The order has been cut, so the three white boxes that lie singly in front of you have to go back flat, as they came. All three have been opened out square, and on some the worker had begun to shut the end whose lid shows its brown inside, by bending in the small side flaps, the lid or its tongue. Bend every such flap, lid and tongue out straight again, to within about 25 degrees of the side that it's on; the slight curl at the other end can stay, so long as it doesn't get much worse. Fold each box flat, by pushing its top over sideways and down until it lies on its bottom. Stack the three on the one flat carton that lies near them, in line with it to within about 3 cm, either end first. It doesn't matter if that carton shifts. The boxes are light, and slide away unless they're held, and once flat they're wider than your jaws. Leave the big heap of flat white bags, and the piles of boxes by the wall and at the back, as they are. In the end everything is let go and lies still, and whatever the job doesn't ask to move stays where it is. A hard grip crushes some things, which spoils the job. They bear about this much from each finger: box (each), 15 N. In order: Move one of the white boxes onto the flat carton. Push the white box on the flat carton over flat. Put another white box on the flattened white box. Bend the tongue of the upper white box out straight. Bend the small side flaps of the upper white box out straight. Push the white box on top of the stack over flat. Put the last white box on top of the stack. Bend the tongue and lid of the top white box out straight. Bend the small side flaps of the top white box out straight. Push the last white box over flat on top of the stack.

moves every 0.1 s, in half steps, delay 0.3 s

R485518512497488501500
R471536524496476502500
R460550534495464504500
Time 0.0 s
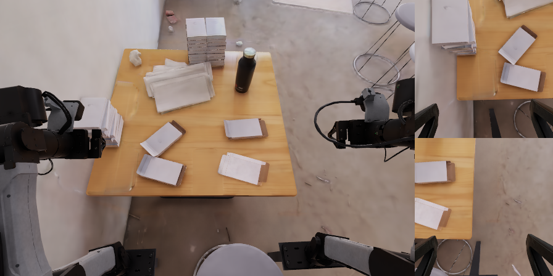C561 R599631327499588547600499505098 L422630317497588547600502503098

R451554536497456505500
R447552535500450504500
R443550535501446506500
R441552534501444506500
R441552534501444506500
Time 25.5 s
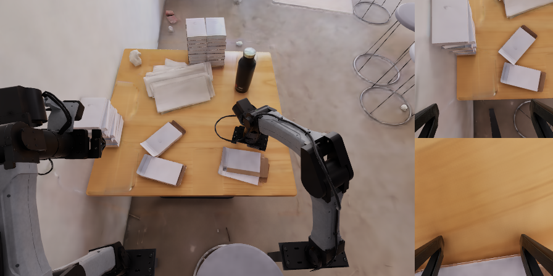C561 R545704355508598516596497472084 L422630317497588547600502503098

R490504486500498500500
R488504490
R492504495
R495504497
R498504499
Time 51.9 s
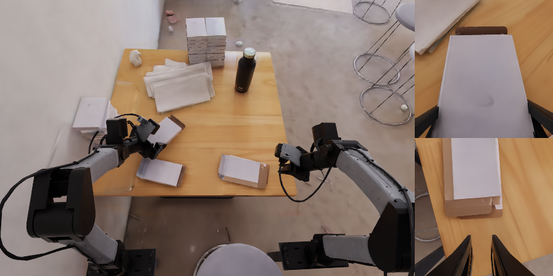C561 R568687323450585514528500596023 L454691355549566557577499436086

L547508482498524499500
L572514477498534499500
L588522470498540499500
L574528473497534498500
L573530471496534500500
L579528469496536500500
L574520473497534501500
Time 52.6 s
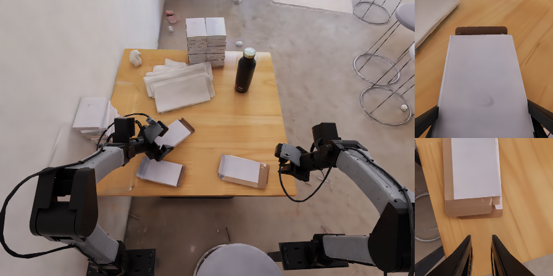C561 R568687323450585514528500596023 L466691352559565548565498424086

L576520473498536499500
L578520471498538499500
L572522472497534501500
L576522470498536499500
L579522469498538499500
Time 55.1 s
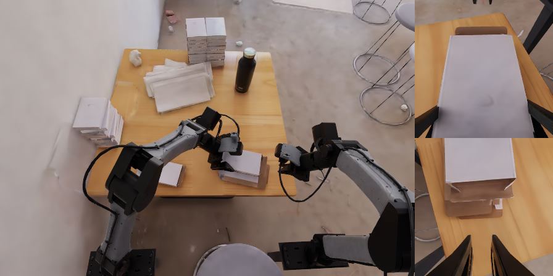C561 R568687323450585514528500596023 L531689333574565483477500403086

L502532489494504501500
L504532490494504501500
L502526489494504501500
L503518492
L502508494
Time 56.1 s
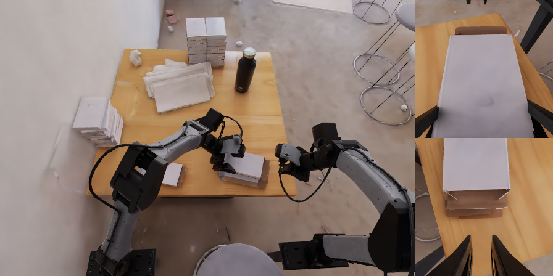C561 R568687323450585514528500596023 L532692332573565479474498403086

L497538498
L496544495
R490506501498498492500 L492542490495500504500
R481508500495498485500 L494532491
R477510499494498480500 L496524495
R482510503494502480500 L496520495
R490510505494504484500 L494520494
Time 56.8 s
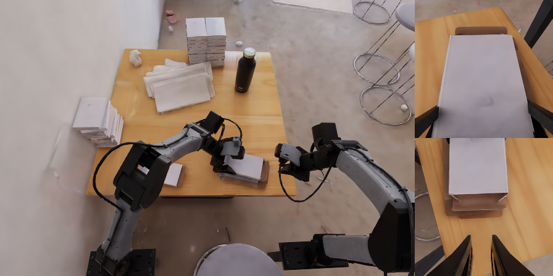C561 R566687323453587513526500597023 L532697332574565480474499403086

R491512506494504484500 L494516494
R489514510493502481500 L494514494
R485514509493500481500 L494512494
R490514508495502482500 L495512492
R496510507496502488500 L496510495
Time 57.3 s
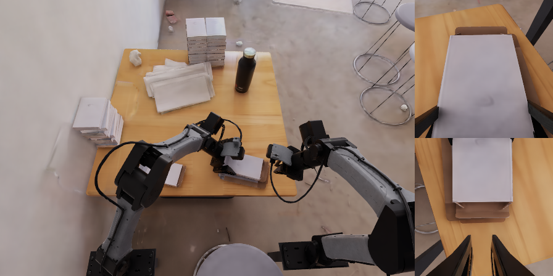C561 R563688323462592511525499597023 L532698332574565479474499403086

R500508504495504492500 L498506496
R498506506496502495500
R497506505
R495506504 L498504499
R497506501 L498504499
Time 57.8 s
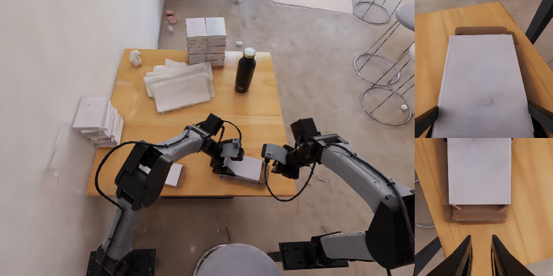C561 R563689324466594510526499597023 L532699332573565479474498403086

hold
hold
hold
hold
hold
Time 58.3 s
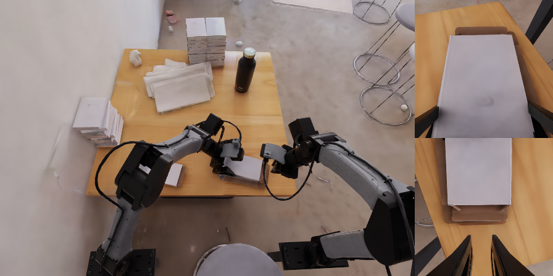C561 R562690324468594508526500597023 L532699332573565479474498403086

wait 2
R480500509504500500500
R460500518506500502500
R448502519
R452504517502506501500
R466504512502508501500
R487510506500508500500
R503514499
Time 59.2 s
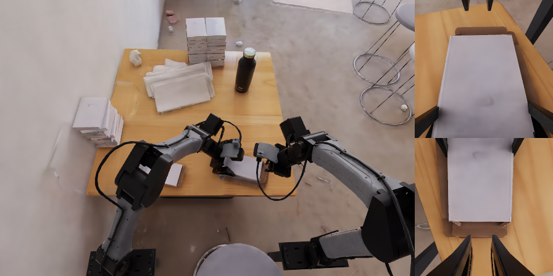C561 R555690326467594509524499597023 L532699332573565479474498403086

R509520496498504499500
R512524489
R513530482494500498500
R515532481492500497500
R514528485494500498500
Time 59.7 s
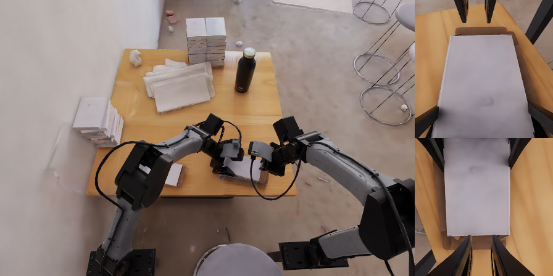C561 R552691327467594511526498596023 L532699332573565479474498403086

R512524489
R510520495
R510518495
R511516493
R510514495
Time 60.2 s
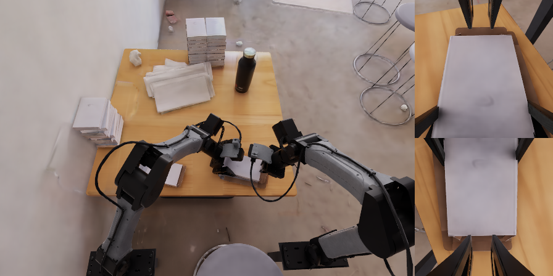C561 R553693326468594509526500596023 L532699332573565479474498403086

R510512495
R507512493
R504508493
R500504496
hold
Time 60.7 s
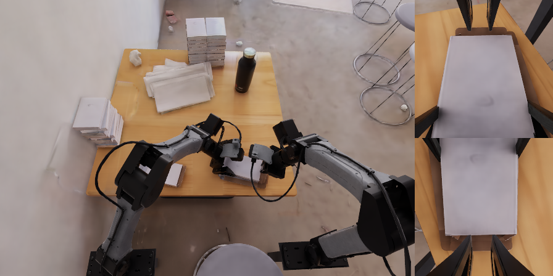C561 R554695325468594508527501596023 L532699332573565479474498403086

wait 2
R503506499
R507512497
R512516496
R512516496
R511514498
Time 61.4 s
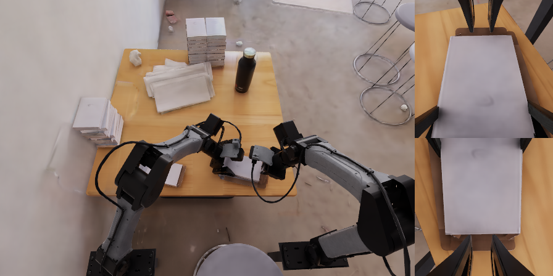C561 R555696325468594508527501596023 L532699332573565479474498403086

R511514498
R508510495
R507510497
R508512498
R508512498
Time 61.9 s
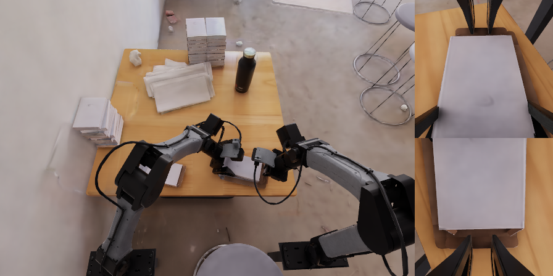C561 R557699324468594508527501596023 L532699332573565479474498403086

R509514496
R508514495
R507510497
R504506498
hold
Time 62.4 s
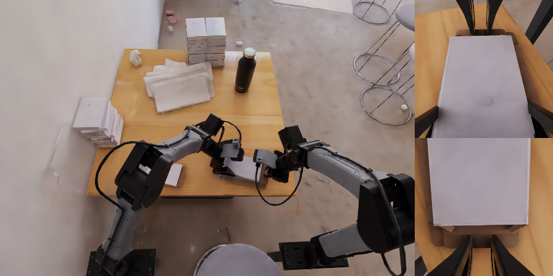C561 R559701324468594508527501596023 L532699332573565479474498403086

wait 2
R488478504504500500500
R476452508509500501500
R476462504504500500500
R480470509504502500500
R486484510501504498500
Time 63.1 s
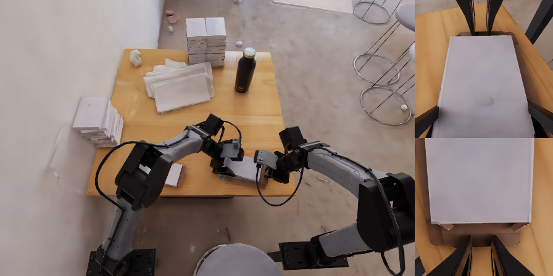C561 R559702323468594508526501596023 L532699332573565479474498403086

R489490507499504497500
R490490508
R490492515
R489492521506502499500
R489492524507502500500
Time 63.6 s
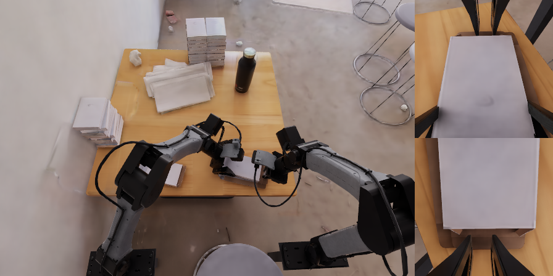C561 R557701322468594506526503596023 L532699332573565479474498403086

R491488522507500500500
R492488516
R492488516
R492486516
R492486516
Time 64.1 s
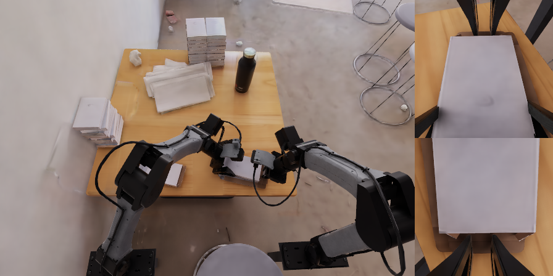C561 R557702323468594506527503596023 L532699332573565479474498403086

R493488512
R496492507
R501496503
hold
hold
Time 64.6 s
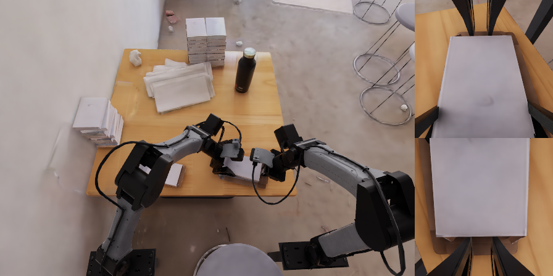C561 R555700325467594508526501596023 L532699332573565479474498403086

hold
hold
R500500500500500500521
R500500500500500500521
R500500500500500500511
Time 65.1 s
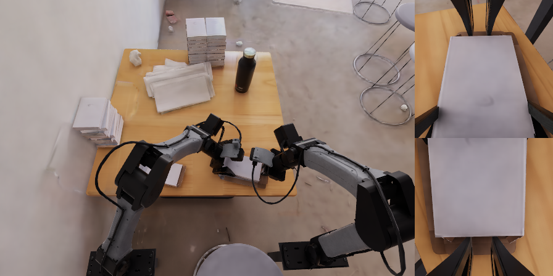C561 R556700325468594508527500596023 L532699332573565479474498403086

hold
hold
hold
R500500500500500500513
R500500500500500500513
R499500502502500501506
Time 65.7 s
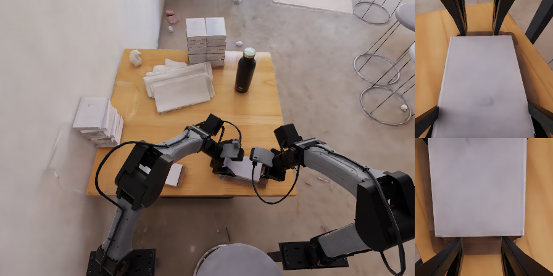C561 R556700325468594508527500596043 L532699332573565479474498403086

hold
hold
hold
R498500499500500500511
R499500497499500502511
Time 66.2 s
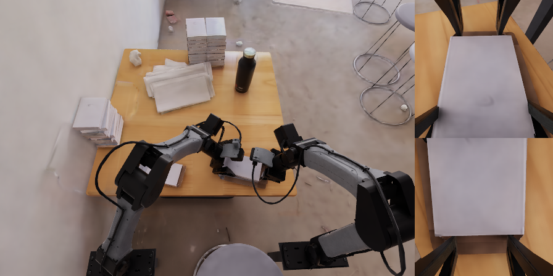C561 R556700325468595509527500596055 L532699332573565479474498403086

R498500496499500502506
hold
hold
hold
hold
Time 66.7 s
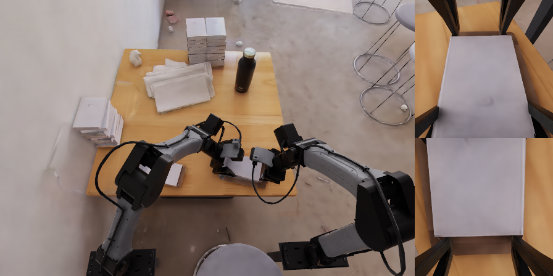C561 R556700325468594509527500596065 L532699332573565479474498403086

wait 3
R505500482
R507498467497500498500
R512480484500500500500 L500500500500500500514
R516464508506500502500 L500500500500500500512
R514456516506500502495 L507466504503500495507
R512448522508500503495 L514426509507502488500
R507452523508498503495 L516420512510502488500
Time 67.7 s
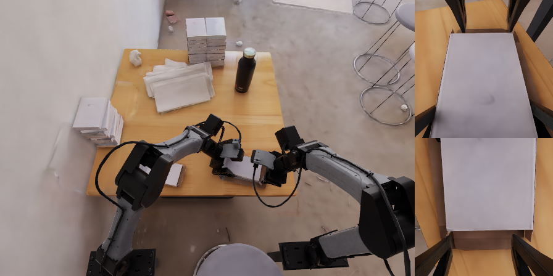C561 R556699322468594507527502596065 L531701332572567480475497403097

R490468527503498499495 L516408515513502487500
R475482529498498496495 L519394519514502485500
R469490535498498496495 L500376531515500484500
R470498533496500495495 L479366544517496480500
R481498526498502496495 L481372545520498480500
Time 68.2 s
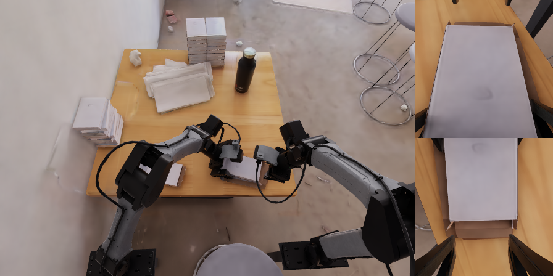C561 R556692325467594509527501596057 L530701330569569478476493403097

R483500527500502496495 L461386535518498483500
R482504529502502497495 L448400515514502485500
R481504530504502498495 L446408503513504487500
R486508526505504496495 L436422500515506491500
R491508522503504495495 L430436498516506494500
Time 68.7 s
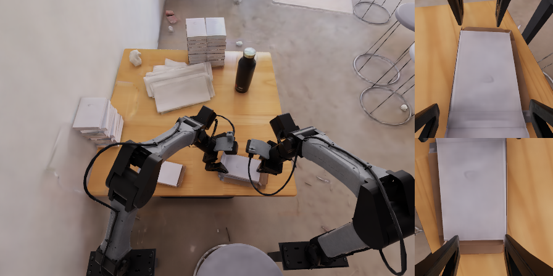C561 R550692329467594506526502597048 L522691334569569480480492402097

R493510519502502497495 L423446498518506497500
R497508519502502497495 L446448503520506494500
R501506510 L446446503520506494500
R504508498 L438446496518506495500
R507512488 L425446495518506495500
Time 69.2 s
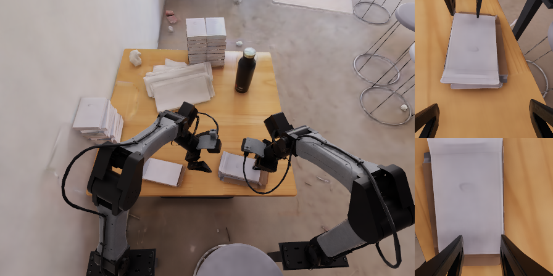C561 R547693331466594508526502596040 L506688333566573480480491402097

R510512485 L450446504520506491500
R509508486 L451448502521506492500
R507506493 L441450496518506495500
R506512490 L427450492517506496500
R507518485500502496500 L419450501521504497500
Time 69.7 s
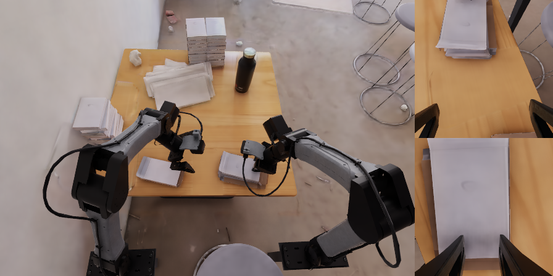C561 R547695329466594507526502596039 L493686331563575481480492402097

R506520483499502494500 L420452499521506497500
R508520484499502494500 L422454496520508498500
R507524478497500493500 L420454499522508499500
R505532473495500492500 L420454504524506499500
R504538467493500493500 L419452505526506500500
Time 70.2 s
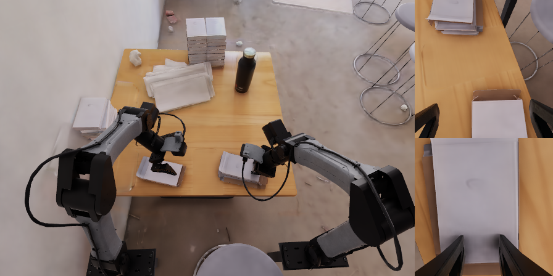C561 R547697327466594509527501596039 L475684327559578480480490403097

R500538474494500494500 L423454506526508500500
R499536483495500492500 L433458505526508500500
R500534488495500492500 L444458510526510500500
R505532492495502492500 L466458512525508497500
R509524496497502493500 L484470514522506495500
